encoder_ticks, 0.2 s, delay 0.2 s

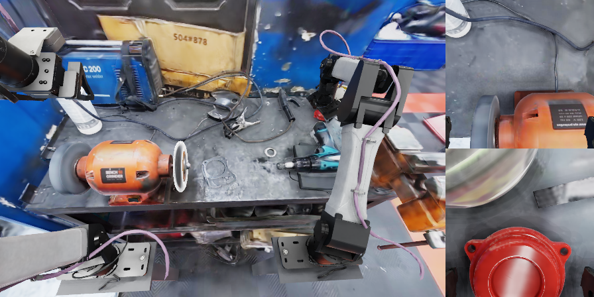R joints -16 146 121 -54 18 54, 502 -455 19, 11 -35 -93, -95 -31 0, 81. L joints 12 74 90 -79 6 11, 271 300 303, 45 -1 -89, -1 -100 1, 90. Camera -50 0 563, 57 -5 -82, -4 -100 3
1865,3706,3430,1437,2249,2664,81,2184,2890,3067,1144,2118,2177,90

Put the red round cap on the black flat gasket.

1865,3707,3426,1443,2249,2659,77,2184,2890,3067,1144,2118,2177,90
